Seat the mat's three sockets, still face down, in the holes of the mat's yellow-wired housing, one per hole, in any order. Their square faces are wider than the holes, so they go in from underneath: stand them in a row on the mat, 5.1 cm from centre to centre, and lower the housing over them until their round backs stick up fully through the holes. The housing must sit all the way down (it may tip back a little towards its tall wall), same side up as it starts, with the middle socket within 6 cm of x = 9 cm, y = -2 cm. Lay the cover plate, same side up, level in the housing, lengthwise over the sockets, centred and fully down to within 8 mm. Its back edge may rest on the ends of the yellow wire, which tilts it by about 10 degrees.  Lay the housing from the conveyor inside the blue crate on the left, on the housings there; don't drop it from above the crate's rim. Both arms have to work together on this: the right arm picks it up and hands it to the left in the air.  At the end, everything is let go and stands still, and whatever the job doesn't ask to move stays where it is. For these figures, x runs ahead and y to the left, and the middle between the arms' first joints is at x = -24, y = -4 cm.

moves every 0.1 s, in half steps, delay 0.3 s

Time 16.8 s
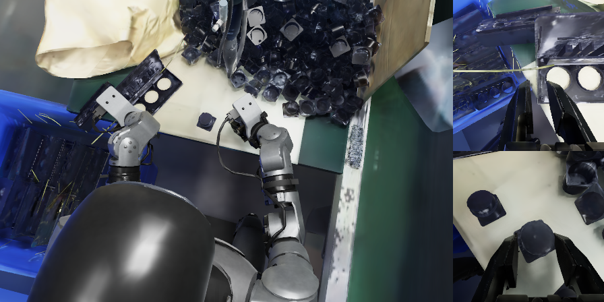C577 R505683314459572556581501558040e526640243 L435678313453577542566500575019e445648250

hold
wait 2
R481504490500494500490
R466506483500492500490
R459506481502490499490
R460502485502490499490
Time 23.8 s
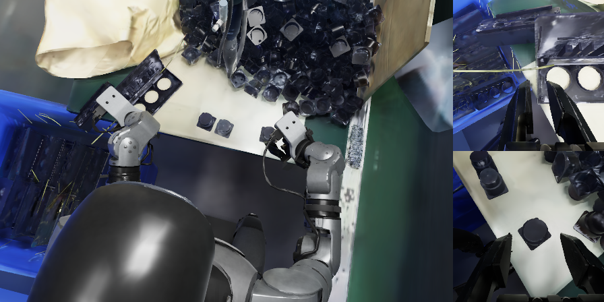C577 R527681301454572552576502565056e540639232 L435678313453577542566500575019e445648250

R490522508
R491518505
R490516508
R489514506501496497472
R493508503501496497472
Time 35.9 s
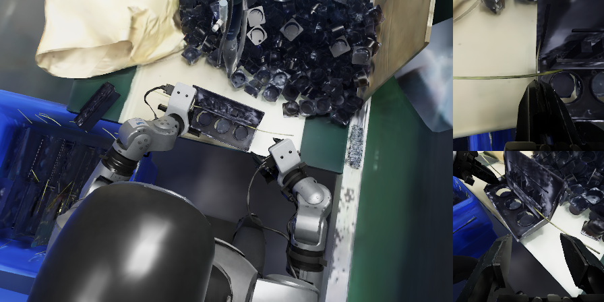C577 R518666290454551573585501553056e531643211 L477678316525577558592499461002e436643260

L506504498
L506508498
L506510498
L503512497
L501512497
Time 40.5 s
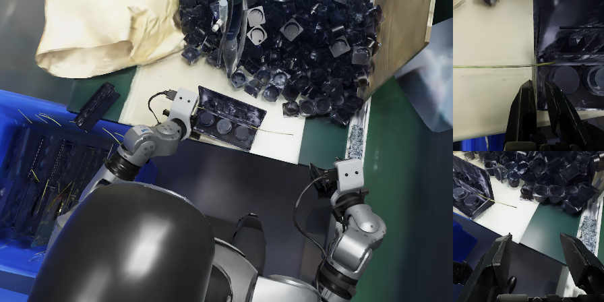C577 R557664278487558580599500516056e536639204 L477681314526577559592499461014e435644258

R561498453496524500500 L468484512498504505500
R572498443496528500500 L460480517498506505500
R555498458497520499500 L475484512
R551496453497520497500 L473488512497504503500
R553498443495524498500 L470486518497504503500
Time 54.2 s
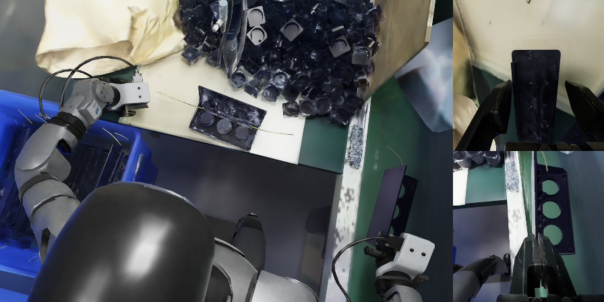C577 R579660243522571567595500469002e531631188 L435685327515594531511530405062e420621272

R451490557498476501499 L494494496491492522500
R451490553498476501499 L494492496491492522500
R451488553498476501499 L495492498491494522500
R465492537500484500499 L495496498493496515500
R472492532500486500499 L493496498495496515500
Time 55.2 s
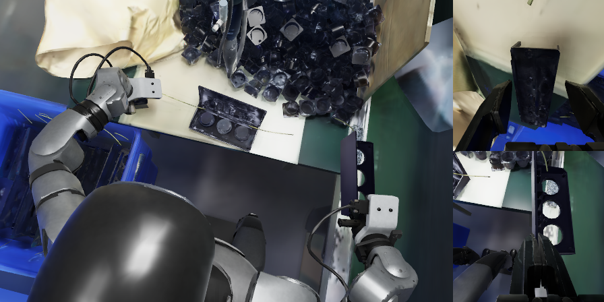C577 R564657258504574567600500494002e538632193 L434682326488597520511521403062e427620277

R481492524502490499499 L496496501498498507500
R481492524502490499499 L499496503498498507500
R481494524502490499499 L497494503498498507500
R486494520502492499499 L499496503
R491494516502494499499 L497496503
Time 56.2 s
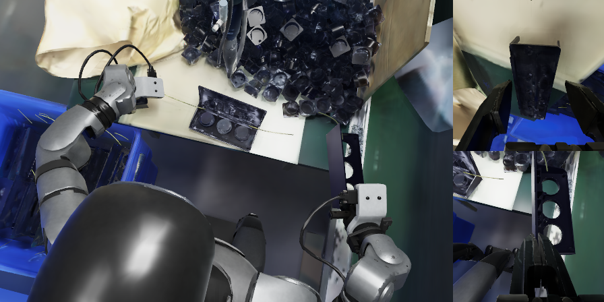C577 R559656261499576565600501501002e541631195 L433682326481597517512520403062e430620279

R498498507
hold
hold
hold
hold
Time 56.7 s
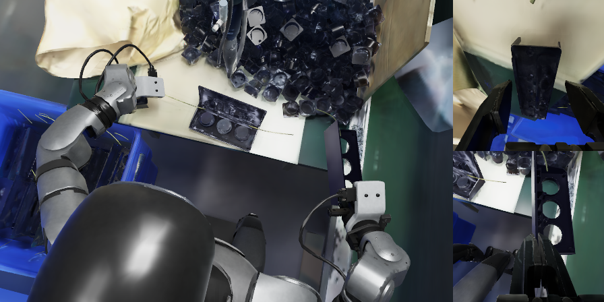C577 R559656263498575567600501502002e542631196 L434681326480596518511520403062e430620279

hold
L495508504
L491514510500496500500
L491516510
L496516506
L499514503
L503514501
L504510499499500498474
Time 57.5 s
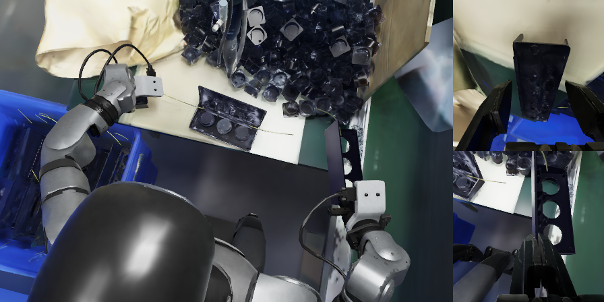C577 R559656263498575567600500502002e542631196 L432683327479596517513520403062e432621279

L503508497499500498474
L503506497499500498485
L503506497499500498487
L503506497499500498487
L503506497499500498487
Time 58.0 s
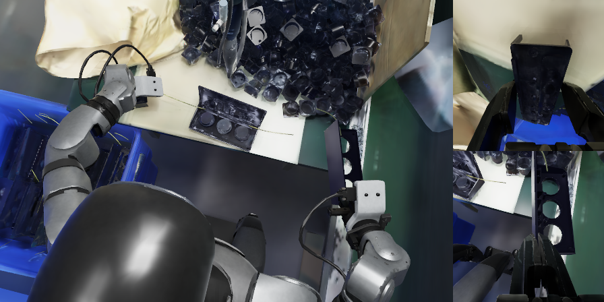C577 R559656263498575567600500502002e542631196 L432684328479596518513521403051e432621279

L503484497
L501464497
L503446497
L503438501
L503456501
L503478501
L503492501
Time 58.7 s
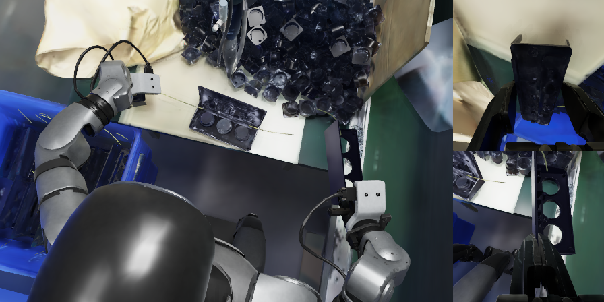C577 R559656263498575567600500502002e542631196 L432678327480596517513520403051e429618279

L498492505
L498492505
L498494505
L498494505
L499496503
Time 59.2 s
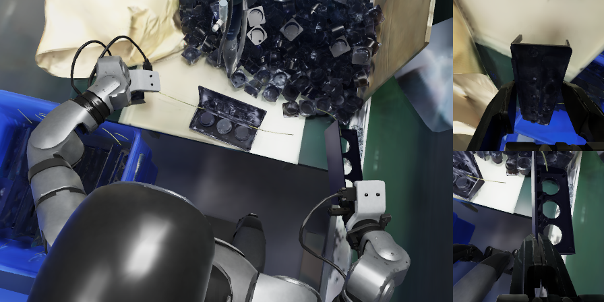C577 R559656263498575567600500502002e542631196 L432675327480597517513520403051e428616279

hold
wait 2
L528494489500506494490
L555488477502512489490
L575484467503516484490
L562488472501512485490
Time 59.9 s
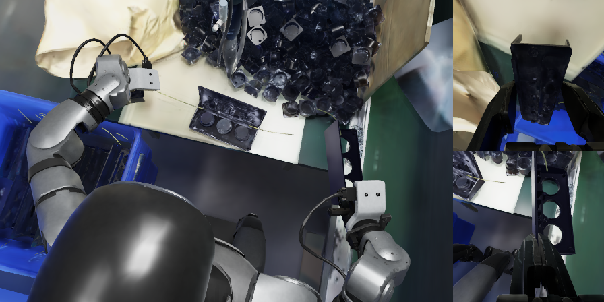C577 R559656263498575567600500502002e542631196 L433674327480596518512520403051e427616279

L563488474501512485490
L569486472503512484490
L581484465502516482490
L561488475501512485490
L563490474501512485490
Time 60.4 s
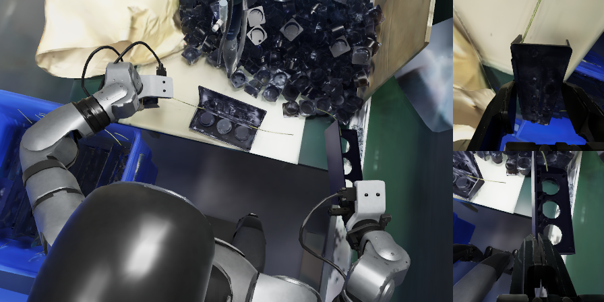C577 R559656263498575567600500502002e542631196 L446671321491597521504521402051e426615278

L573490472502514482490
L588490467502518478490
L565492475502514482490
L564496478504514494490
L572498477508516505490
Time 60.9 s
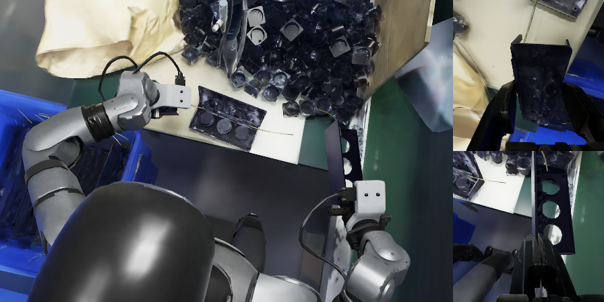C577 R559656263498575567600500502002e542631196 L460669316504597523496523403051e428616279

L584500473511520511490
L554502479508512510490
L551508481509512512490
L561512481510514515490
L580514478513520518490
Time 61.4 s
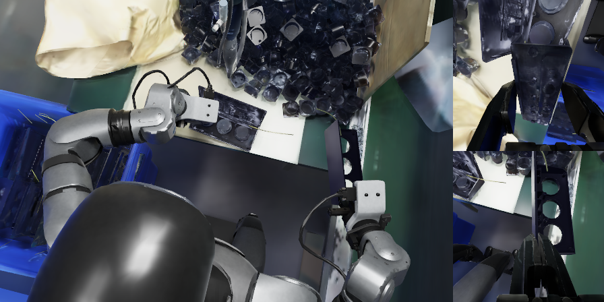C577 R559656263498575567600500502002e542631196 L475668311506596526484527405051e437618282

L545510489509512514490
L538512492509510514490
L546512491509512514490
L557512487509514514490
L545512489509512512490
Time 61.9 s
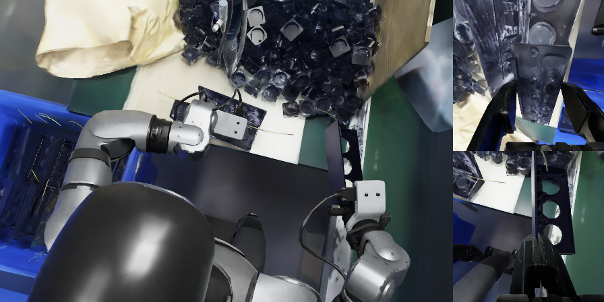C577 R559656263498575567600500502002e542631196 L486670308499594533472531409051e452618283

L525508497507506506490
L522508496
L522508496
L525510493
L518508491
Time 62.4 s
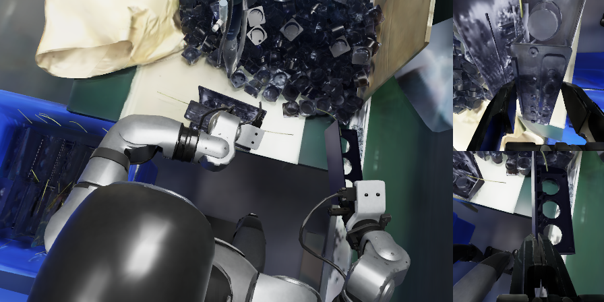C577 R559656263498575567600500502002e542631196 L495672306495592538463534414051e461619282

L514510492
L515510490
L517512489
L519512488
L518512491
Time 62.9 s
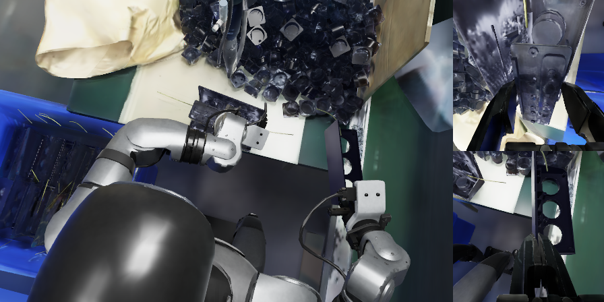C577 R559656263498575567600500502002e542631196 L498673306495592539463535414051e464619280

L514508492
L510506492
L507504491e502512493
L505504492
L509500495
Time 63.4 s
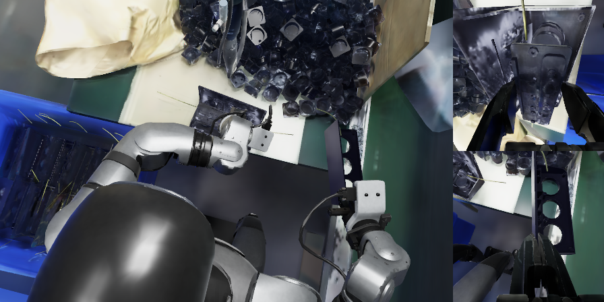C577 R559656263498575567600500502002e542631196 L500675305495592539462535414051e466621279

L509498496
L505500496
L505500496
hold
hold
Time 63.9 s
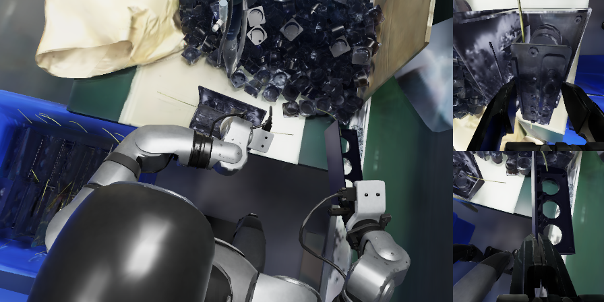C577 R559656263498575567600500502002e542631196 L501675305496592539462534414051e466622278

hold
hold
L501504504499498503490
L503506507
L501506508
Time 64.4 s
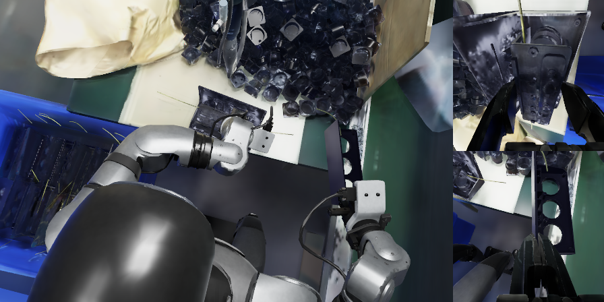C577 R559656263498575567600500502002e542631196 L501675304496592539462534414051e467622278

L500502504
hold
L498506501
L498510501
L498512501
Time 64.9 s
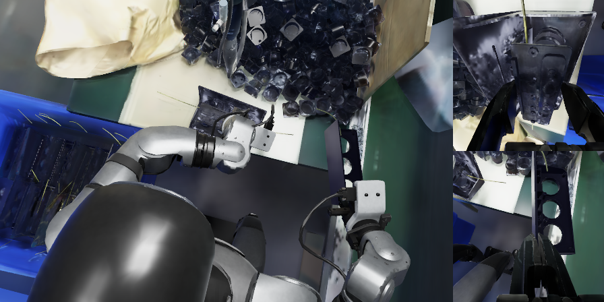C577 R559656263498575567600500502002e542631196 L501676305495592539462534414051e467622278

L499512498
L500510500
L500510500
L500512500
L500516500
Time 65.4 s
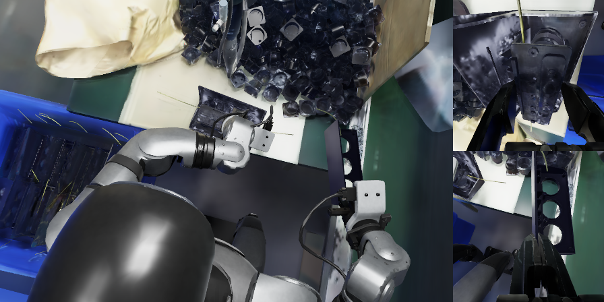C577 R559656263498575567600500502002e542631196 L501678305494592538463534414051e467623277

L500510500
L500510500
L502512499
L500510500
L500510500
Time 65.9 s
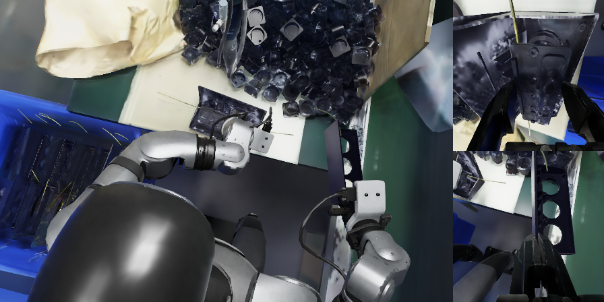C577 R559656263498575567600500502002e542631196 L501680305495592538463534413051e468625276

L500512500
L499512503
L500506500
L500500500
L500500500
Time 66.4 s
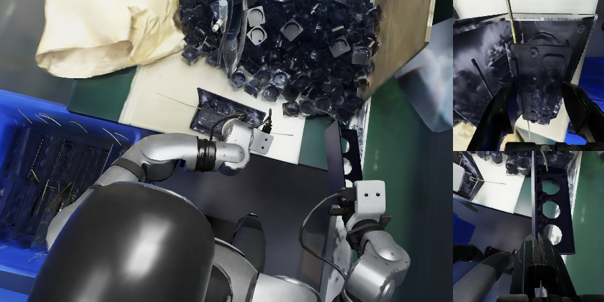C577 R559656263498575567600500502002e542631196 L501682305495592539463534413051e468626275

hold
hold
hold
hold
L500500500500500500514
